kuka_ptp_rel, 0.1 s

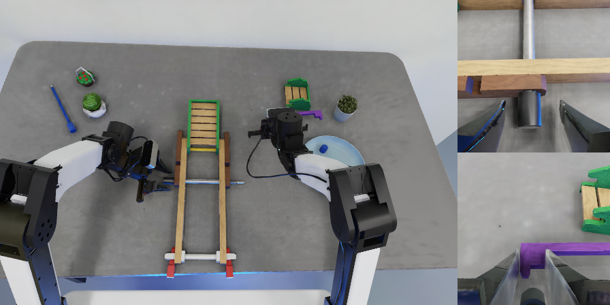R joints 14 120 69 22 6 2, 553 -196 47, 84 9 -53, 12 -99 3, 22. L joints -12 116 71 -32 44 74, 360 105 20, -1 -71 -71, -100 0 1, 49. Camera 3 -1 842, 48 -7 -88, -1 -100 8

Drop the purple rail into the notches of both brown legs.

R: PTP_REL {A1 0.17, A2 -2.26, A3 -3.80, A4 2.62, A5 -1.75, A6 -1.97}
R: GRIP(0.0)
L: PTP_REL {A1 1.04, A2 -0.73, A3 0.91, A4 -2.41, A5 0.18, A6 1.39}
L: GRIP(49.7)
